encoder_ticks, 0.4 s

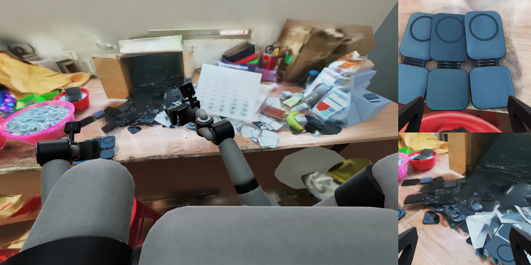R joints 9 -7 -35 -119 -14 38 -20, 558 158 213, 68 71 -17, 72 -69 -4, 84. L joints 17 27 44 -124 6 72 -34, 438 513 77, 63 18 -76, 24 -97 -3, 77. Torso joints 567. Base. Camera 64 61 572, 70 0 -72, 0 -100 0
2146,1970,1654,695,1892,2484,1821,84,2244,2360,2553,637,2113,2863,1657,77,567,0,0,2048

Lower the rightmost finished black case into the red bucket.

2146,1970,1654,695,1892,2484,1821,85,2138,2335,2460,737,2071,2871,1733,76,567,0,0,2047
